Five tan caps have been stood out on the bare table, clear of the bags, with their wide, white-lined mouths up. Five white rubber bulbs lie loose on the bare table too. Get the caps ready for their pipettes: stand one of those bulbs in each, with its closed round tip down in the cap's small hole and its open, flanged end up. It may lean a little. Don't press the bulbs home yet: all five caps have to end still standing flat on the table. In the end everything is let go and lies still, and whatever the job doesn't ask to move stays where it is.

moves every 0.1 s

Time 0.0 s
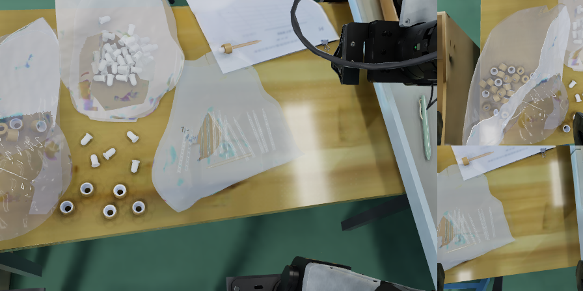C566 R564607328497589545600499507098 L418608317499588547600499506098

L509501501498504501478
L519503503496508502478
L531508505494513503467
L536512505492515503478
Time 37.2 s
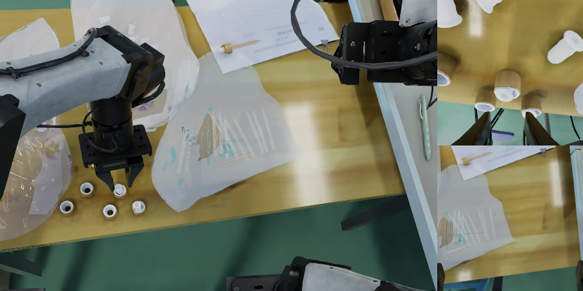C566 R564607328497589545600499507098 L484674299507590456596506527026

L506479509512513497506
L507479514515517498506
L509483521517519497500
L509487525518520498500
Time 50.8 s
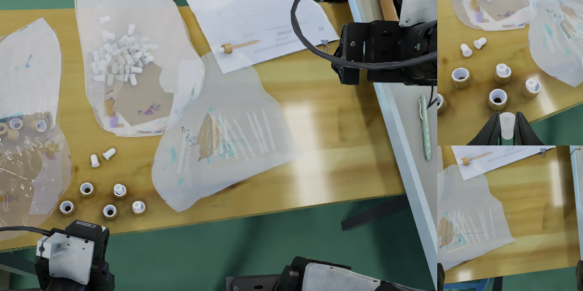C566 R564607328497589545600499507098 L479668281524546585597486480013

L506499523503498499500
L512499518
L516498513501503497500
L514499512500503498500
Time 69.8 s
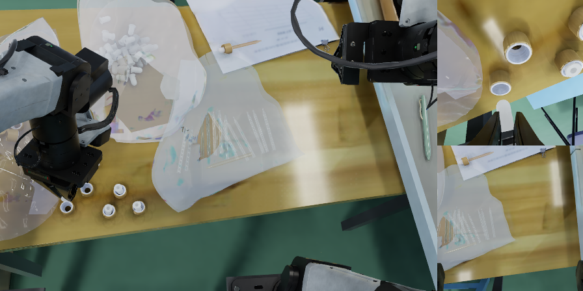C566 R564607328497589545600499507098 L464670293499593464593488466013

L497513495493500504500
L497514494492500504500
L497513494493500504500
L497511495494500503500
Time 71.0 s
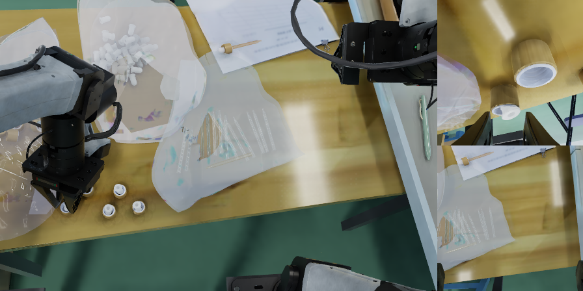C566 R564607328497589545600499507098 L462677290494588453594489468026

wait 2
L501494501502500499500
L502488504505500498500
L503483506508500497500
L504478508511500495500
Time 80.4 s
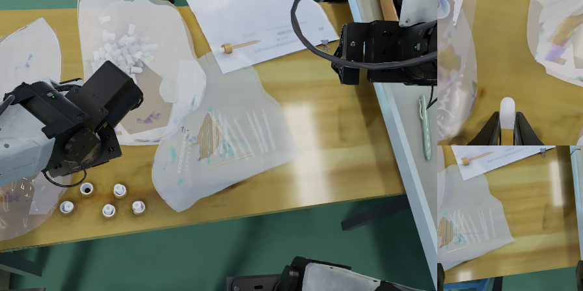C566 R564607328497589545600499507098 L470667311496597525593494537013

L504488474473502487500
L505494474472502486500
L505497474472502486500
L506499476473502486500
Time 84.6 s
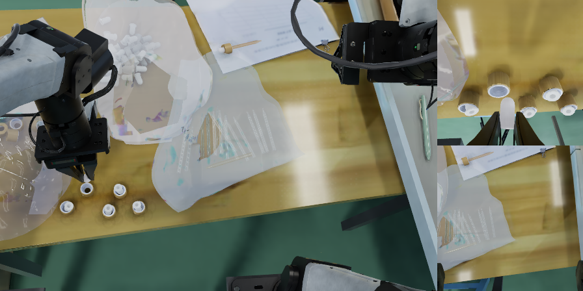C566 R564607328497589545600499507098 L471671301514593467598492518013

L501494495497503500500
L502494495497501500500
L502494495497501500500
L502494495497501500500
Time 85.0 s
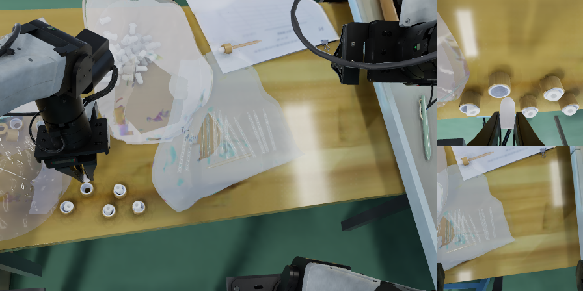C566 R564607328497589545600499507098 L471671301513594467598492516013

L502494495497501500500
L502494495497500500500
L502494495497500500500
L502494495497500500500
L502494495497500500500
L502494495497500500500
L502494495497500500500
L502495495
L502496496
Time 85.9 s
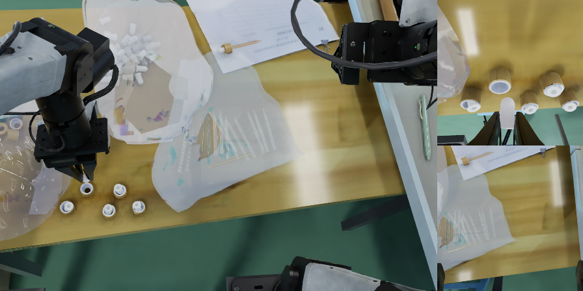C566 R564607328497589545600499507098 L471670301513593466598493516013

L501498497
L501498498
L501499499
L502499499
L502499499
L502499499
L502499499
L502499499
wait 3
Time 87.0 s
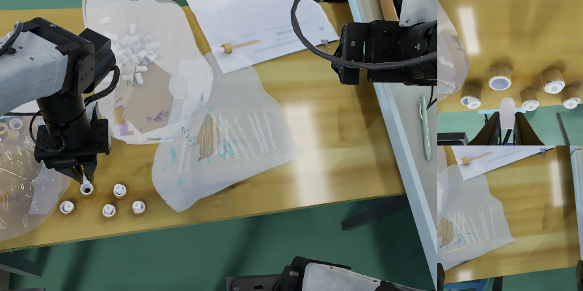C566 R564607328497589545600499507098 L471670300512593465599493516013

hold
L500504498498500501500
L499509498496500502500
L498513496494500503500
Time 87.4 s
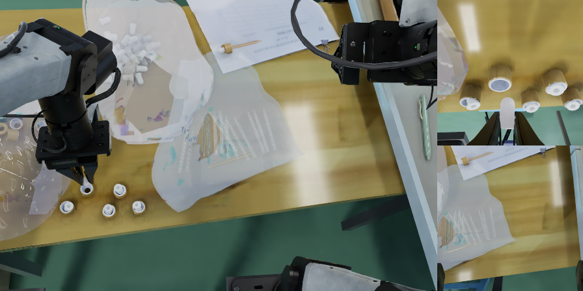C566 R564607328497589545600499507098 L471671300511592462599494516013

L497515496494500503500
L497513496495500503500
L497511496495500503500
L497509496496500502500
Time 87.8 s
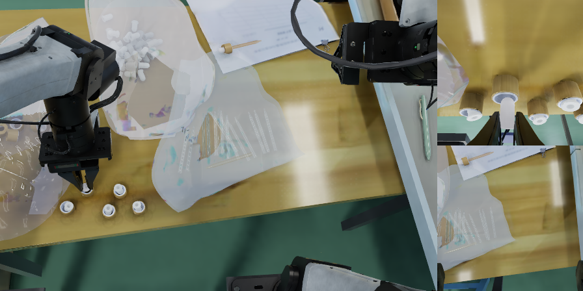C566 R564607328497589545600499507098 L470676298508590456599498516013

L498508497497500502500
L498505498
L498503499
L499502499499500500514
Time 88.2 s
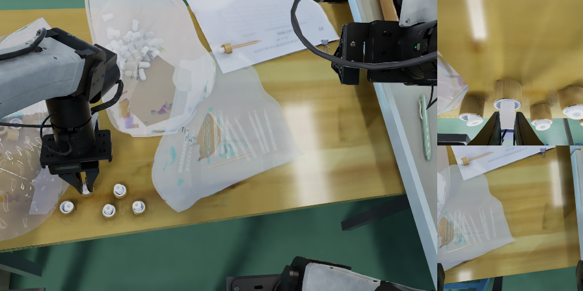C566 R564607328497589545600499507098 L470677298508589455599500516015

L499502499500500500514
L499501499500500500510
hold
hold
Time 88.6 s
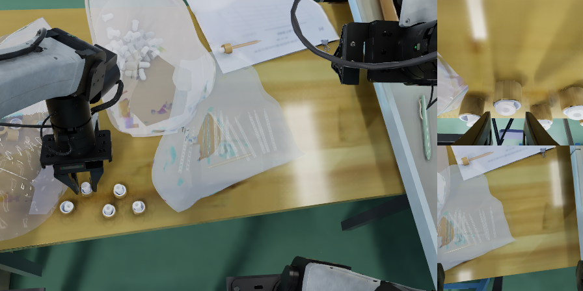C566 R564607328497589545600499507098 L470677298508589455599500516026

hold
L500496502502500499500
L501490504505500498500
L501485505507500497500
L502480507509500496500
L500465510508500496500
L497454513506499498500
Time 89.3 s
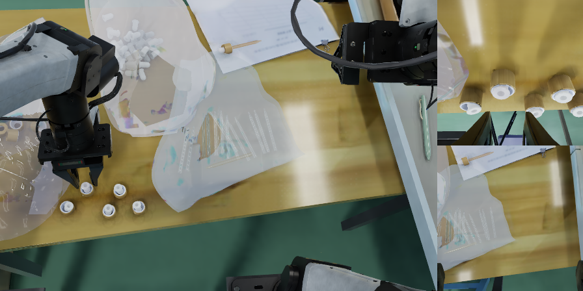C566 R564607328497589545600499507098 L471671300510591460599496516026

L495446517503499499500
L490444518
L488460508
L489478497498501502500
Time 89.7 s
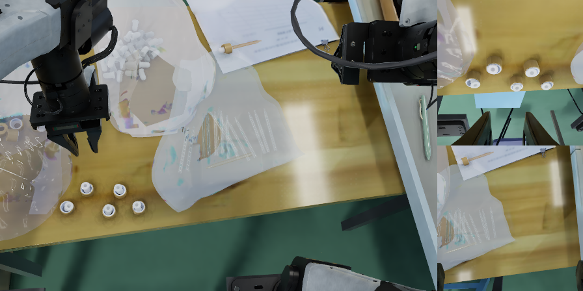C566 R564607328497589545600499507098 L471657308514593465598492518026

L490493490496502503500
L492497493498502502500
L494498496
L494498498
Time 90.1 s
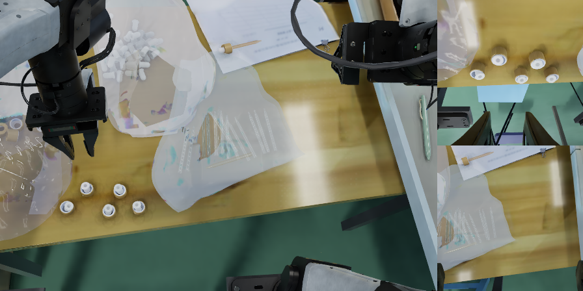C566 R564607328497589545600499507098 L470656306512592462598494517026

L494498498
L495498498
L495498498
L495499499
L495499499
L495499499
L495499499
L495499499
L495499498
L496498498
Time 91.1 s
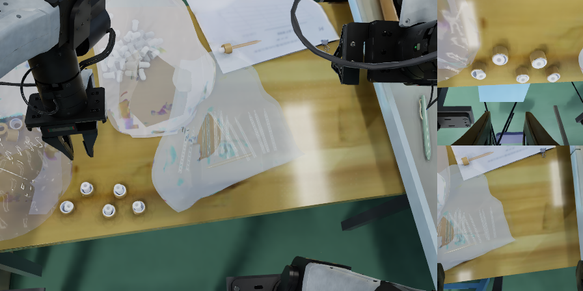C566 R564607328497589545600499507098 L470656306512592461598494516026

L496498499
L497498499
L497498499
L498498499
L498498499
L498498499
L498498499
L498498499
L498498499
L498498500
L499498500
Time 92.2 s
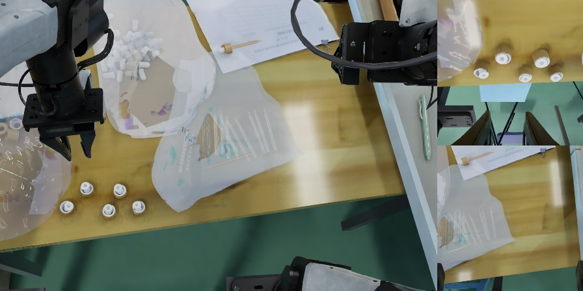C566 R564607328497589545600499507098 L469656305511592462599495516026

hold
hold
hold
hold
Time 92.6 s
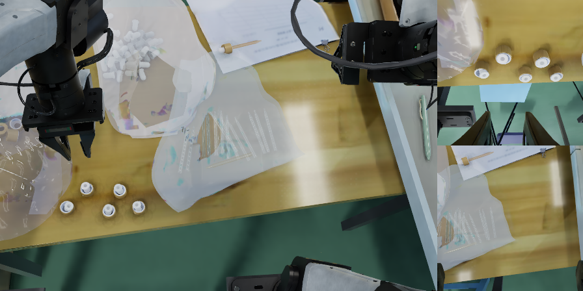C566 R564607328497589545600499507098 L469656306511592462599495516026

hold
hold
hold
hold
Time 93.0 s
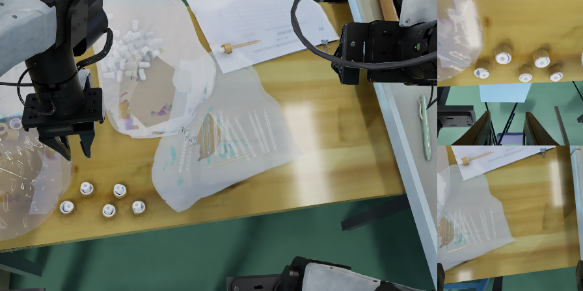C566 R564607328497589545600499507098 L469656306511592462599495516026

hold
hold
hold
hold
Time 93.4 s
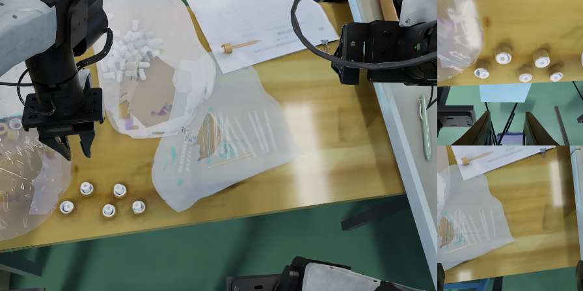C566 R564607328497589545600499507098 L469656306511592462599495516026

done
